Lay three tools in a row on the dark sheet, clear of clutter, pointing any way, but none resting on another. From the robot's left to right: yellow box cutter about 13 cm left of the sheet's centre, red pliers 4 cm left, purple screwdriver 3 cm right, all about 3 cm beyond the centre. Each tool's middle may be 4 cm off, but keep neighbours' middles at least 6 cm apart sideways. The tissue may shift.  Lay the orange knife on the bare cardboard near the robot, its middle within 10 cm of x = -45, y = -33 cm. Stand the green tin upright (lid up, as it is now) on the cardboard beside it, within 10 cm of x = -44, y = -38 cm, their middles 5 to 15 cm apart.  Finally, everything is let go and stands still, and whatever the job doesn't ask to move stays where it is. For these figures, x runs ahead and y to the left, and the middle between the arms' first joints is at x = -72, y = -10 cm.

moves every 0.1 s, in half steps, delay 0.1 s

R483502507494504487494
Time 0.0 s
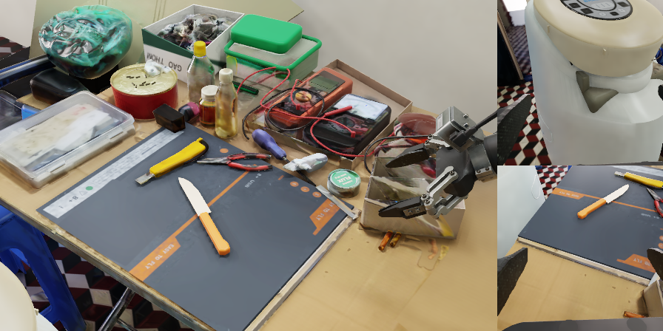C538 R545631404420557521526500597101e667594324 L450633304425528560563502578101e569603192

R468504515490508474494
R446490518491506468488e584328817
R453514507485506455491e526274873
R451528508481508445487e434276880
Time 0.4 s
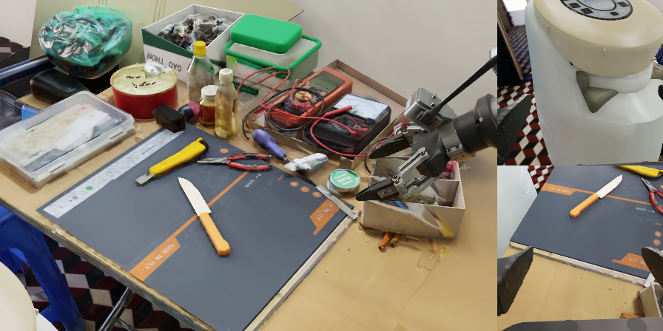C538 R538629409429567522533503594092e672583352 L450633304425528560563502578101e569603192

R445534511479510436491e352294859
R441538517478512429487e288308822
R435538523478514426491e241312775
R427538532479518428485e205310722
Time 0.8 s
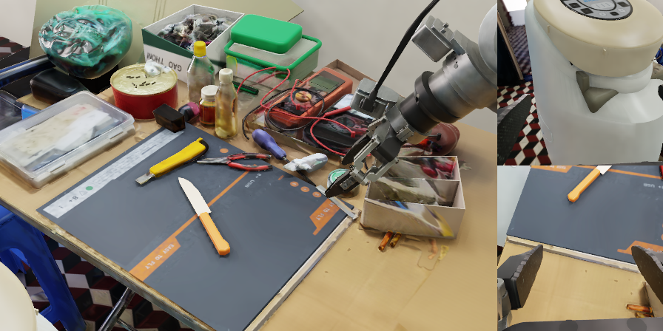C538 R530632411449584516539506592077e659555398 L450633304425528560563502578101e569603192

R417534538479522431489e186318661
R403538553484532442480e189342600
R391540567490540455485e217388544
R395550571497546476481e291458508
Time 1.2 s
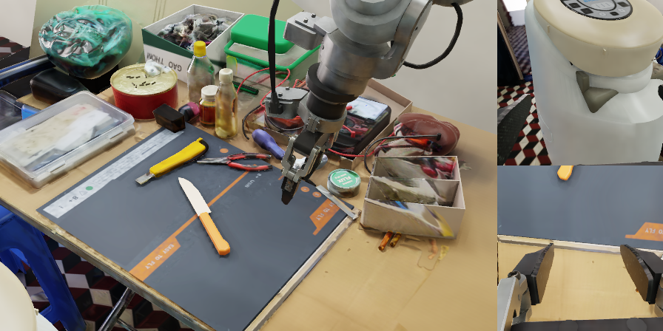C538 R515640415485599506555503584058e613530424 L450633304425528560563502578101e569603192

R406560566501548492488
R420566551503546500492
R422564544504544505500
R440560534503538503500e457598503
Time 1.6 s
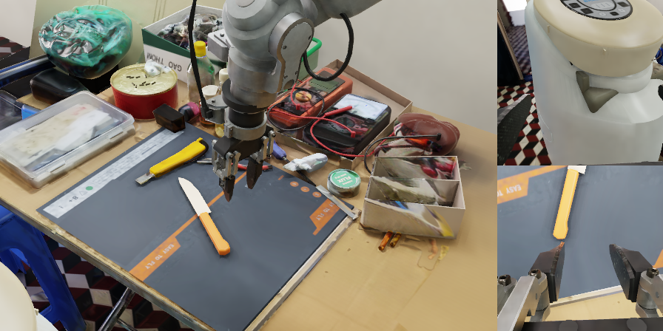C538 R496651426493599509579500561043e581529424 L450633304425528560563502578101e569603192

R447556528500534503500e469602501
R459540514498524501500
R471528509497516500500
R485512508500508500500e492528497
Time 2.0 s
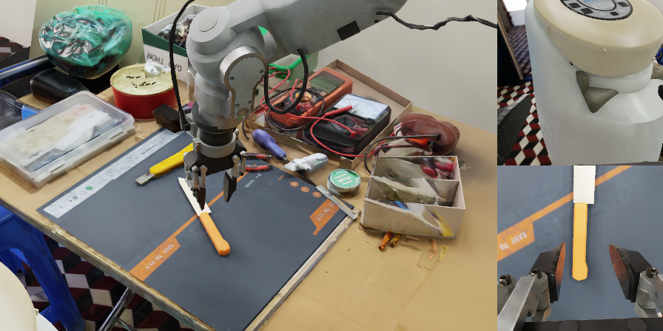C538 R487661430495599511590500544042e574544424 L450633304425528560563502578101e569603192

R495504504
hold
hold
hold
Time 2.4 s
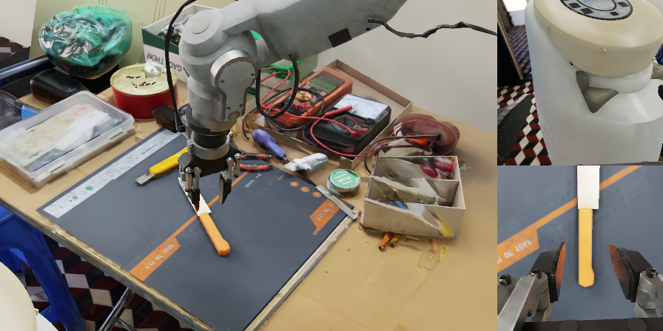C538 R486662431495599511591500541042e573547424 L450633304425528560563502578101e569603192

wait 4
R500522500
R500542500
R501554502
R500552503e495544494
R500540503e500540494
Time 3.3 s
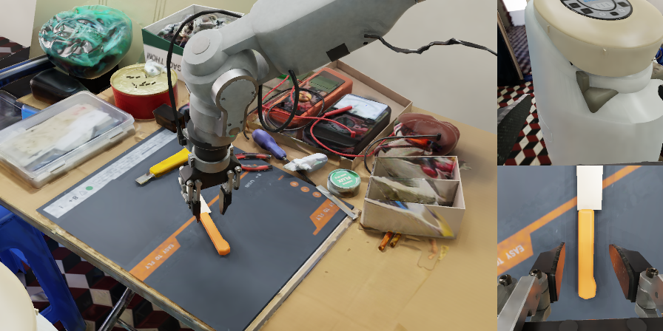C538 R486669431495599511591500542042e571551423 L450633304425528560563502578101e569603192

R500530497
R496514498498498501460
R496504498498498501460
R497500500500500500470
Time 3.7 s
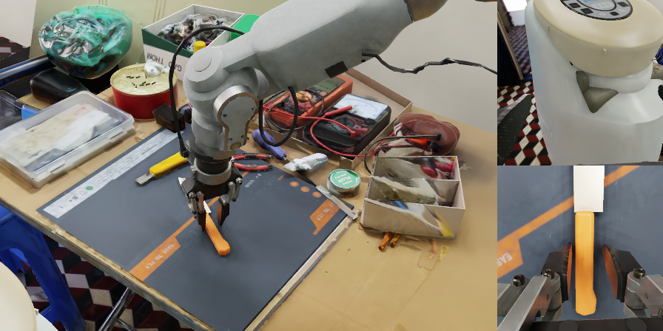C538 R486675431495599511591500542023e571556422 L450633304425528560563502578101e569603192

R497500500500500500484
R497500500500500500484
R496500498500500500484
R499472498
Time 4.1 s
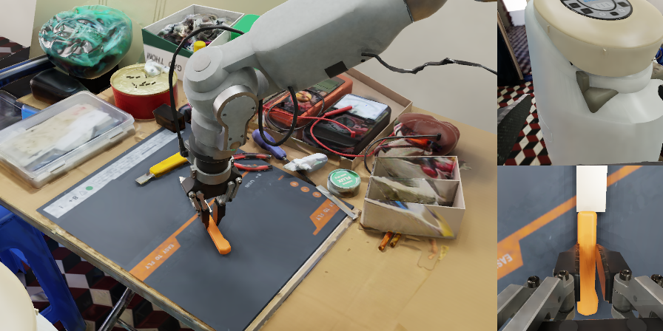C538 R486675432495599511591500542017e572555423 L450633304425528560563502578101e569603192

R499446498
R496432501
R494436500
R497464500e515496505
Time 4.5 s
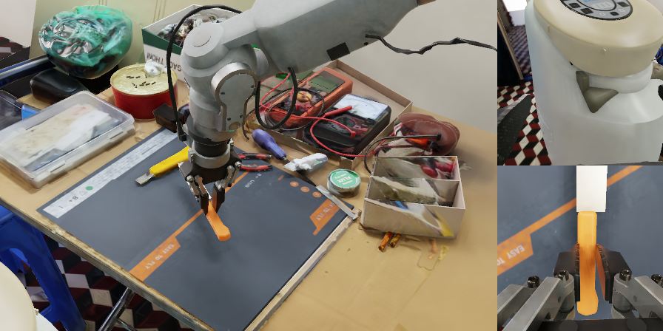C538 R486665431495599511591500541017e573552423 L450633304425528560563502578101e569603192

R497486500e510508502
hold
hold
hold
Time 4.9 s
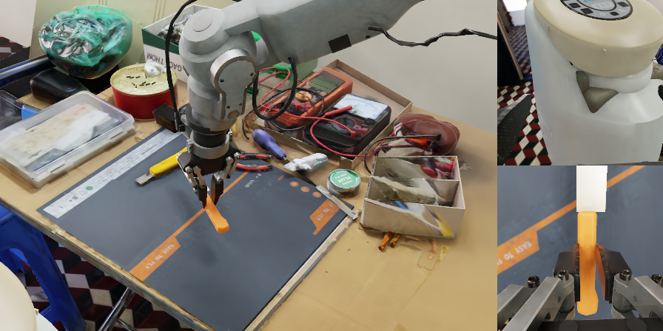C538 R485662431494599511591501542017e576552424 L450633304425528560563502578101e569603192

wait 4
R520496483500494500490
R539492466500488500490
R571490438500476500490
R591492415497464500490
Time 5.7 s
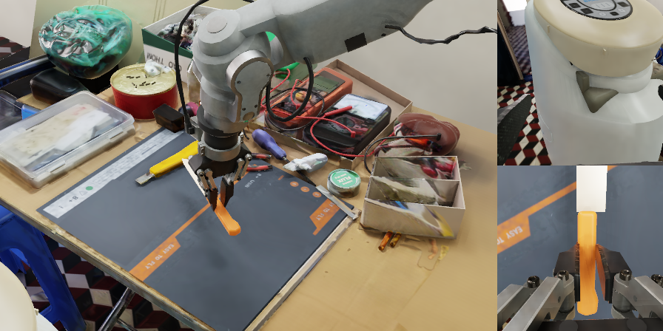C538 R491661428494599511588500547017e581550425 L450633304425528560563502578101e569603192

R603496399497452500490
R603498396497446500490
R605500395497444500490
R603500399497444500490e574470496
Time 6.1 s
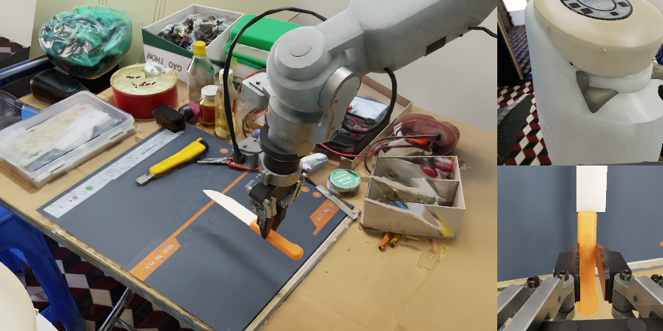C538 R512660411490599509567500574017e600547427 L450633304425528560563502578101e569603192

R606500396497446500490e568468493
R607498401499446498490
R607504401497452497490
R603510402496456498490
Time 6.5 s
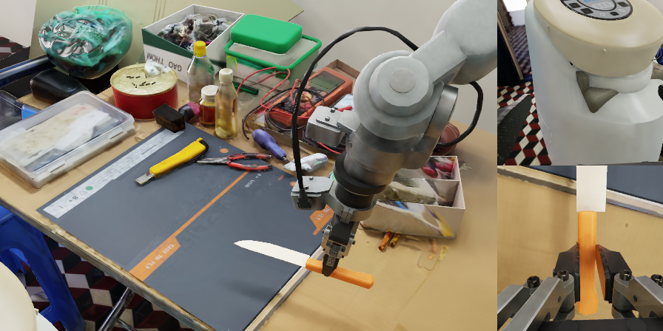C538 R532660392488599505534500594017e615543426 L450633304425528560563502578101e569603192

R588530415496468498490
R576548428497478497490e500498500
R550558454497488497490e464496510
R533560471
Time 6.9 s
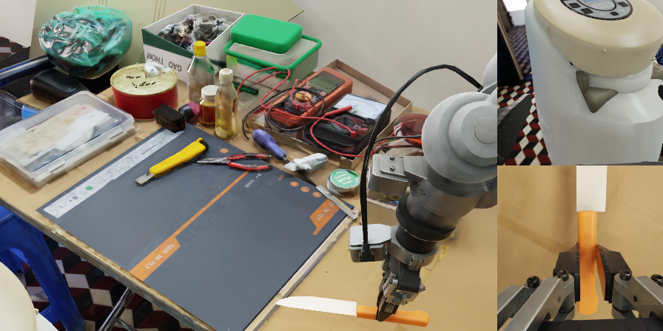C538 R548667378487599501514500599017e621544424 L450633304425528560563502578101e569603192

R515548492
R512538495
R504520499500500500518e470494505
R504508499500500500518e480490504
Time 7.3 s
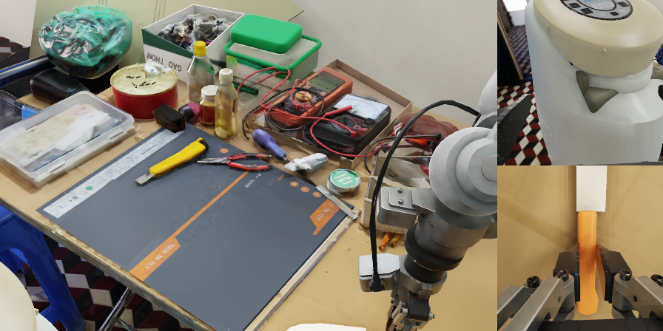C538 R551675375488599501513501599017e615545426 L450633304425528560563502578101e569603192

R501502502500500500515
R502502499500500500505
hold
R500500500
